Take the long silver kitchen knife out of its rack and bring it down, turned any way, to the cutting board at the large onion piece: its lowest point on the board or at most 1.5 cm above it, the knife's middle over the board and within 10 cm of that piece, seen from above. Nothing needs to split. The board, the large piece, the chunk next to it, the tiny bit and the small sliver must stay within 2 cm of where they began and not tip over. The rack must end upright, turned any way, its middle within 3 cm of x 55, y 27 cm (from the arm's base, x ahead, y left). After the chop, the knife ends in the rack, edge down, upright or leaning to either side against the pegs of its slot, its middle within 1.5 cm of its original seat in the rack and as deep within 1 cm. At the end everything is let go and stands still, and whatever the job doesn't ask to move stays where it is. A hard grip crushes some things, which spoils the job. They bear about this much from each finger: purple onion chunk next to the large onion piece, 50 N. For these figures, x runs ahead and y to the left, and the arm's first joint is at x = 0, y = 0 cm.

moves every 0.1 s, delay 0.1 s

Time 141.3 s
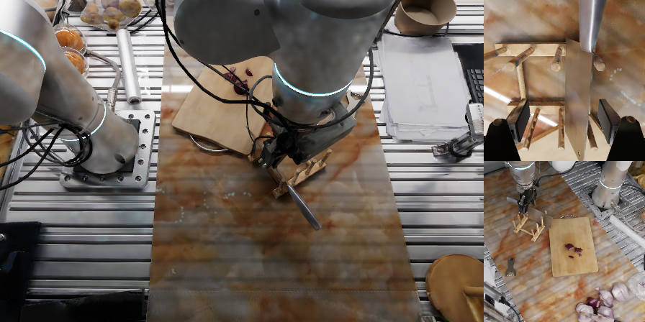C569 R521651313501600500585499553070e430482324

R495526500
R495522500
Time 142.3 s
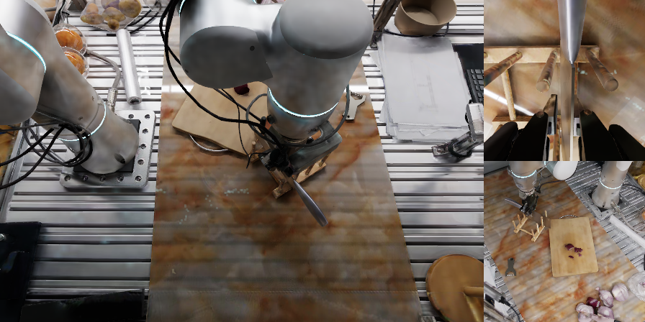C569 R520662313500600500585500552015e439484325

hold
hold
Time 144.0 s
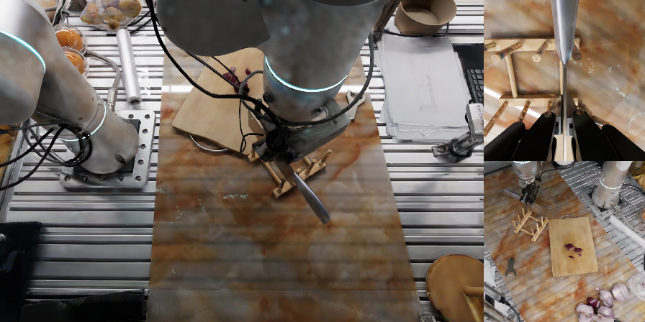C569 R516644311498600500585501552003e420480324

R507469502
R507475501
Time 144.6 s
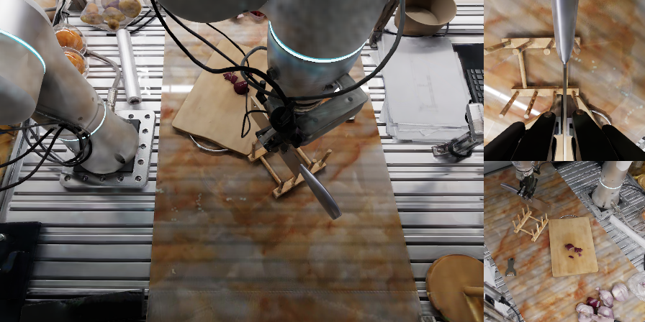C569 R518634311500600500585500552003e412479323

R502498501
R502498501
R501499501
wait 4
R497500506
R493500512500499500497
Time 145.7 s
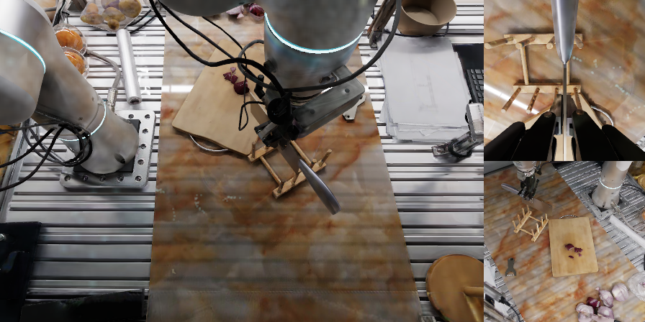C569 R517633315500600501585499552003e409479323

R468502557500494500497
R462502563500494500497
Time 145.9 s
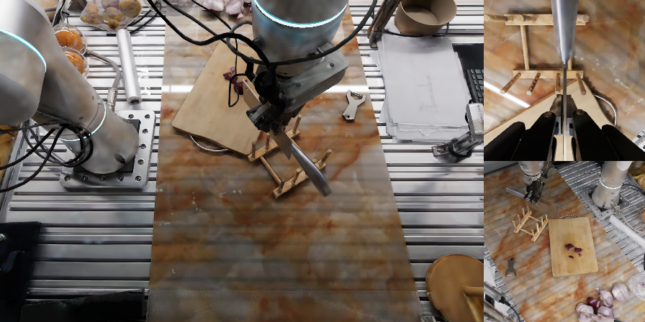C569 R512632324500600501584499554003e405480323

R459503567499493501497
R460502566499492501497
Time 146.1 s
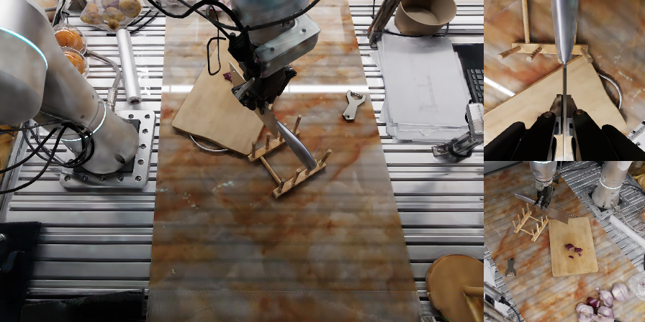C569 R507633334501600501583499555003e400480323

R461503565499492500497
R462503564499493500497
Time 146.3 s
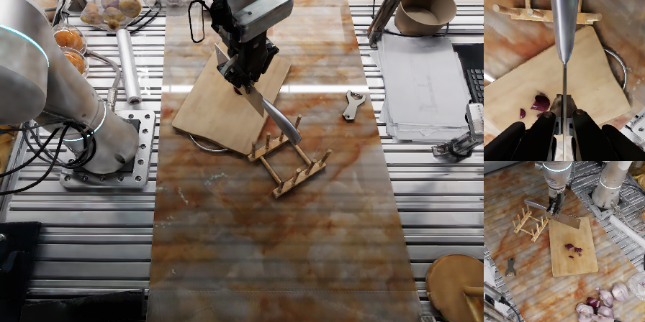C569 R498633350500600501581500559003e394481321

R467515556500493501497
R472525547500494500497
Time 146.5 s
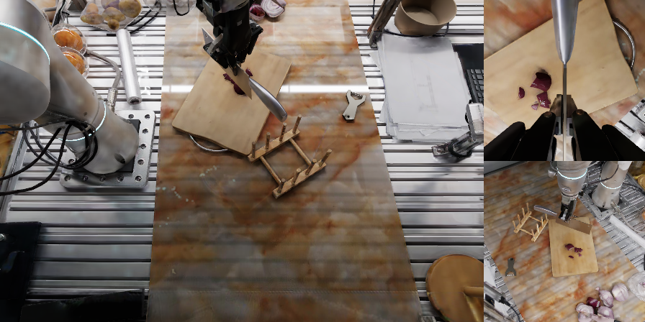C569 R493633359500600501579500561003e392481320

R479539526499496501497
R483548510498496502497
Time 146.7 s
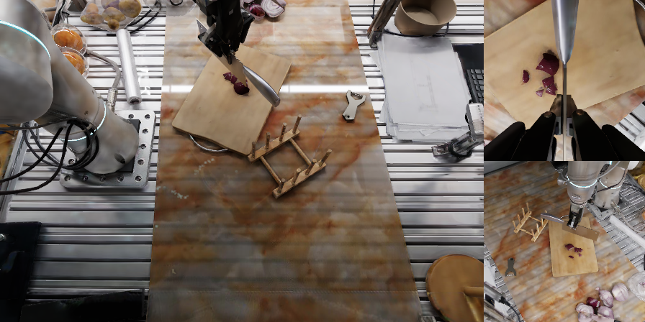C569 R489638372502600502577497564003e397481321

R488548498498499503497
R488545494498500503497
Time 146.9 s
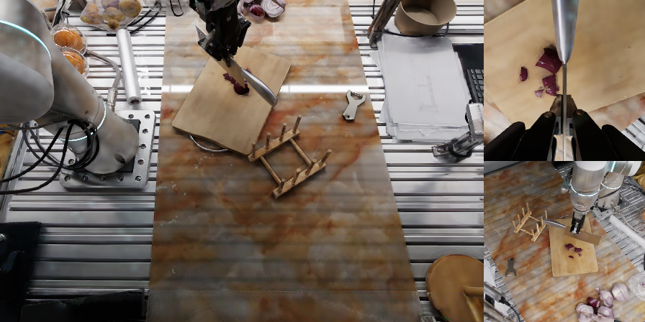C569 R488646374502600502576497565003e405480323

R491534494
R492526493
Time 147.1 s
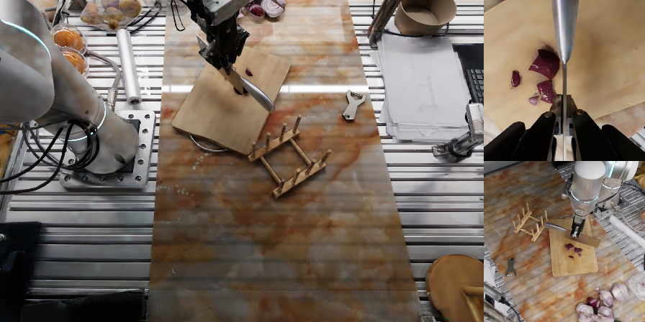C569 R487653374501600501576498565003e413480326

R495520494
R496517496
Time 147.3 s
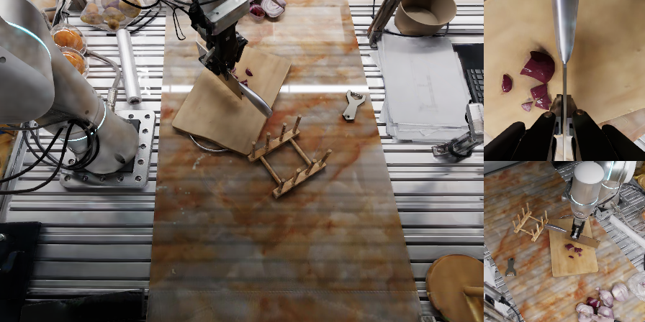C569 R486657374501600501576499565003e418480327

R495511496
R496506496
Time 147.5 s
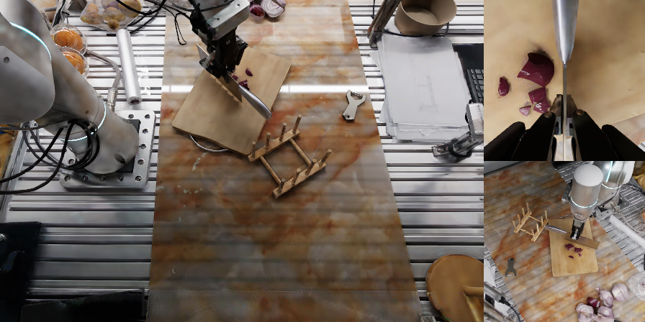C569 R486660374500600501576499565003e422480329

R498502497
R499501498
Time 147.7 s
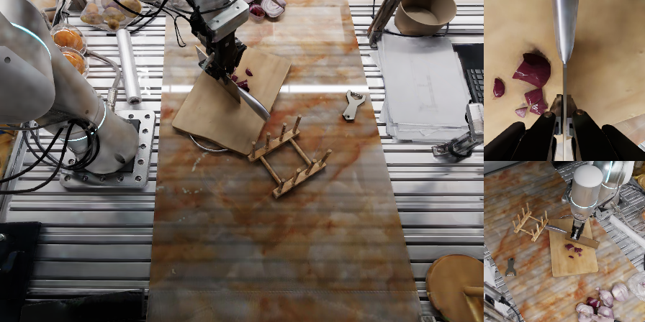C569 R486661373500600500576500565003e423480329

R499501498
R499501498
R499501498
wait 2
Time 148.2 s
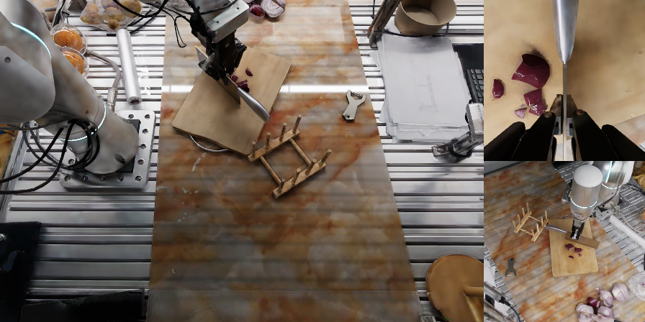C569 R486661373500600500576500565003e423480329

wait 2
R500494500
R500487500
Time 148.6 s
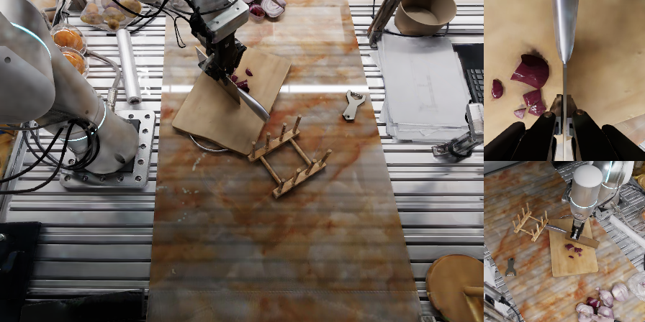C569 R485661373500600500576500565003e423480329

R503472504
R505461506
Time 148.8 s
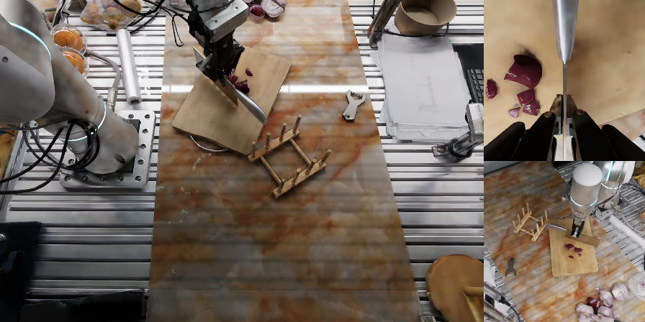C569 R484660371498600499576502565003e420480328

R511447504502500498497
R515437499502500497497
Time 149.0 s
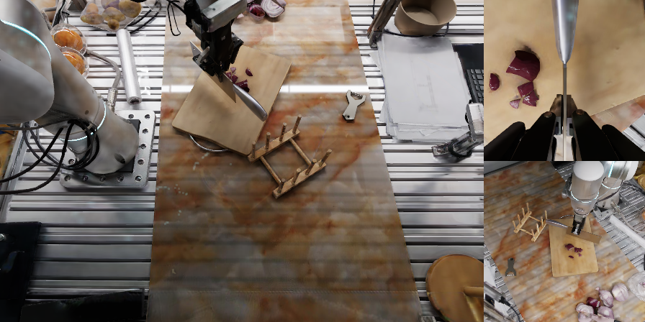C569 R483652370497600499576503565003e409480324

R527444485502502496497
R535456471502504496497
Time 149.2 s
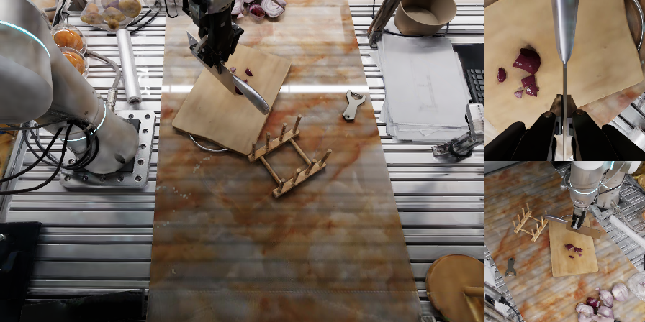C569 R484641368497600499575503566003e398480321

R537478451502507498497
R538491441501507499497
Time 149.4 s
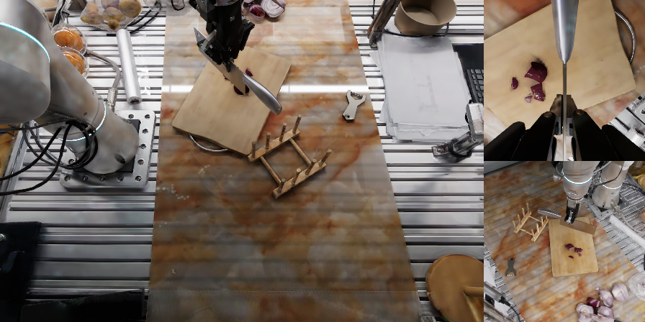C569 R491634361499600500576501565003e393481320

R537499435500507500497
R536502436500507500497
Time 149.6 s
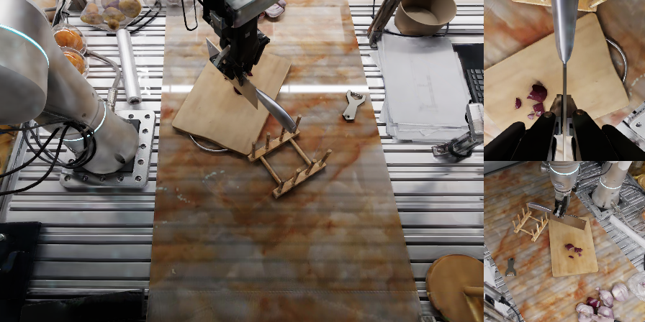C569 R498633349499600500578501562003e394481321

R537502436501507500497
R537502436501507500497
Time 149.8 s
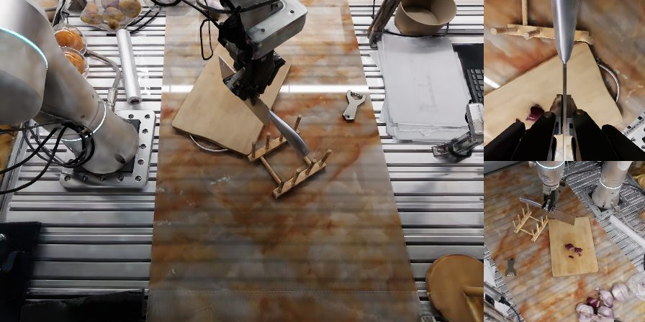C569 R504634337499600500580501560003e399480323

R534501442500507499497
R531500450500506499497
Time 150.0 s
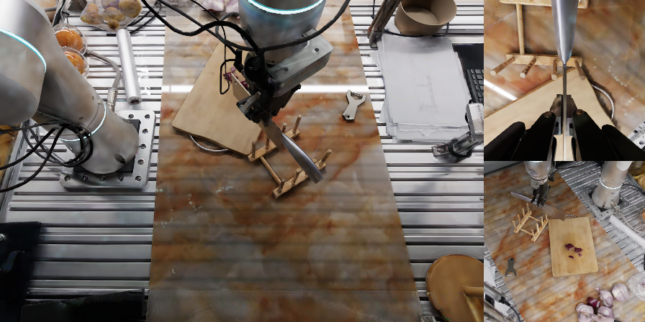C569 R510634324499600500582501557003e405480323

R522499466500504500497
R516499477
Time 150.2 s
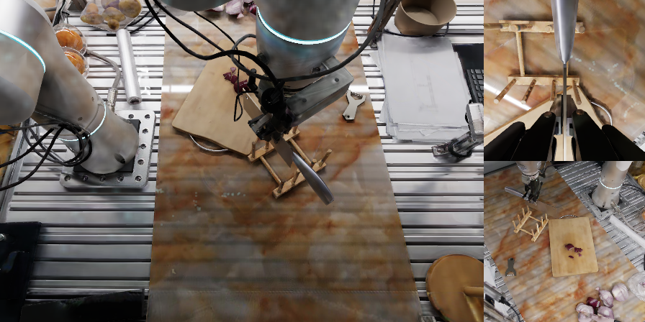C569 R515635316499600500584501554003e410479323

R509498490
R505498496
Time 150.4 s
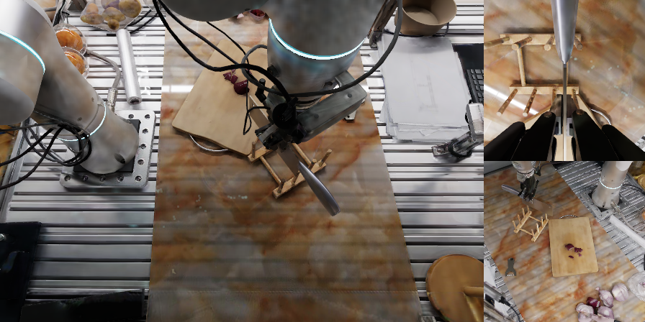C569 R517635312499600500585501553003e413479323

R503498499
R502499499
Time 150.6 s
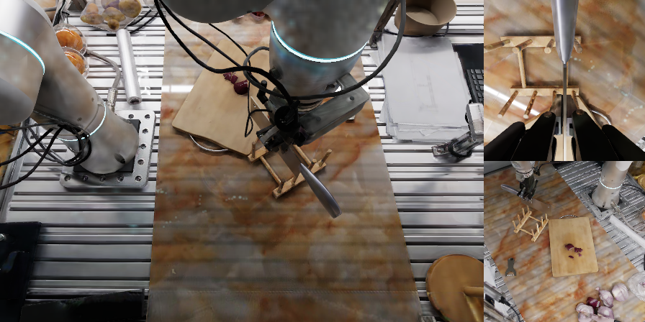C569 R518635312499600500585501553003e413479323

R502499499
R502499499
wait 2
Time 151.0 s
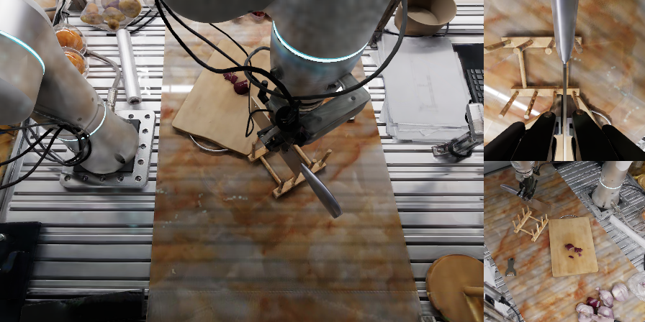C569 R518634312499600500585501553003e414479323

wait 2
R500505500501500499497
R499510500
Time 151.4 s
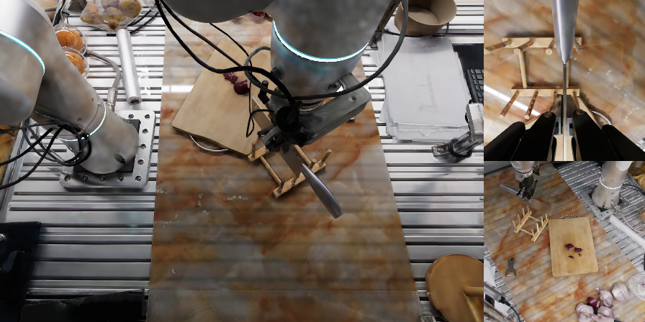C569 R519634312500600500585500553003e414480323

R495519499502501498497
R494524500502500497497
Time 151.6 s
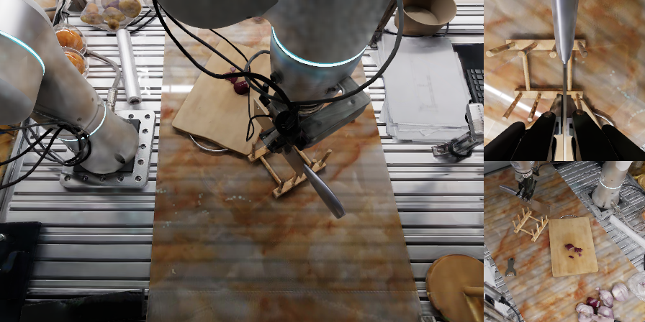C569 R520636312502600501585498553003e415480323

R491527499503501498497
R490528499503500498497
